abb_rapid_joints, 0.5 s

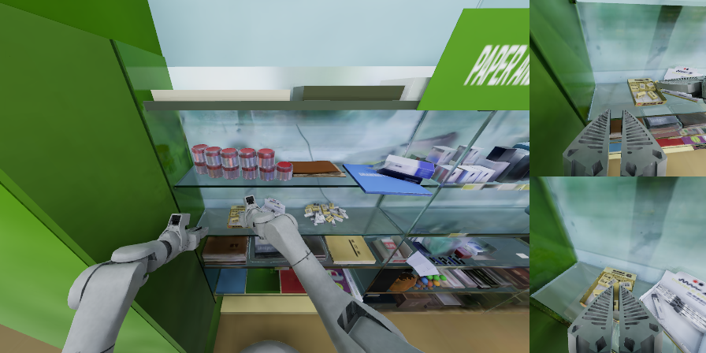R joints -38 5 -34 -103 16 -58 -22, 640 129 83, 76 32 -56, 39 -92 0, 10. L joints 72 8 -16 -145 -1 69 -22, 521 302 98, 81 -8 -59, -10 -99 0, 25. Base. Camera 58 25 638, 87 0 -50, -1 -100 0
T_ROB_R: MoveAbsJ [-38.0,4.5,-34.4,-102.7,16.2,-57.7,-21.7], vmax, fine, tool0;
T_ROB_R: g_MoveTo 10.4;
T_ROB_L: MoveAbsJ [72.1,8.1,-16.5,-144.8,-0.8,69.1,-21.9], vmax, fine, tool0;
T_ROB_L: g_MoveTo 24.7;
Set_base [0.0,0.0,0.0];

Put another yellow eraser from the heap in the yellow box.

T_ROB_R: MoveAbsJ [-30.3,8.0,-33.6,-90.7,20.4,-59.6,-23.4], vmax, fine, tool0;
T_ROB_R: g_MoveTo 22.9;
T_ROB_L: g_MoveTo 25.0;
